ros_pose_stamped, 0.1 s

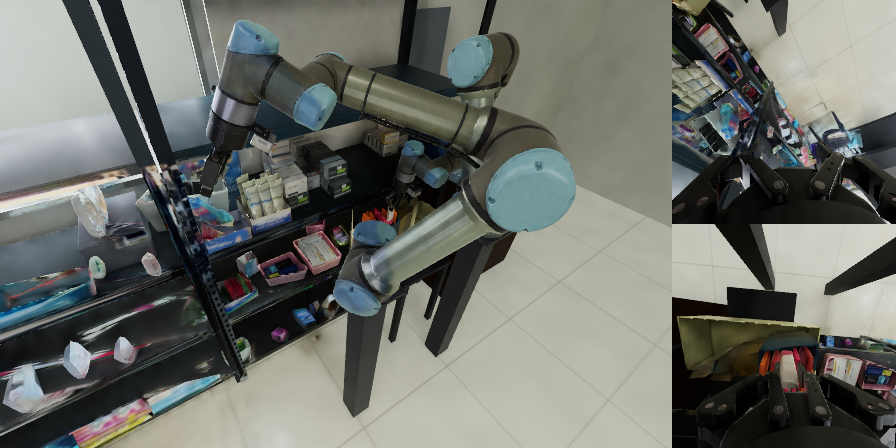R 331 -117 -53, 17 1 -98, -7 100 0, 30. L 155 621 409, 24 38 -89, -85 53 0, 88. Camera -482 711 785, 65 -42 -64, -54 -84 1
right_pose: {position: {x: 0.3307, y: -0.1165, z: -0.0529}, orientation: {x: -0.037, y: 0.995, z: 0.003, w: 0.087}}
right_gripper: {position: 0.0301}
left_pose: {position: {x: 0.1554, y: 0.6206, z: 0.4091}, orientation: {x: -0.470, y: 0.852, z: 0.111, w: 0.203}}
left_gripper: {position: 0.0876}

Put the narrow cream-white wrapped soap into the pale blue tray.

right_pose: {position: {x: 0.3186, y: -0.1187, z: -0.0426}, orientation: {x: -0.037, y: 0.996, z: 0.002, w: 0.087}}
right_gripper: {position: 0.0000}
left_pose: {position: {x: 0.1553, y: 0.6206, z: 0.4091}, orientation: {x: -0.471, y: 0.851, z: 0.111, w: 0.203}}
